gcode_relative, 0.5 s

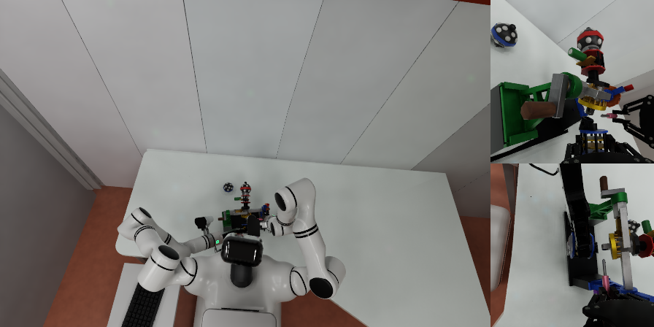R 304 -74 156, 40 15 -90, 90 12 42, 9. L 263 6 126, 48 -76 -44, -18 -58 80, 41. Camera -161 6 1423, 51 2 -86, 8 -100 3

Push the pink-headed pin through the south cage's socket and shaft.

T1 G91 G1 X11.5 Y2.0 Z-2.6 A0.0 B0.0 C0.0 S0.0
T2 G91 G1 X0.0 Y0.0 Z0.0 A0.0 B0.0 C0.0 S0.0
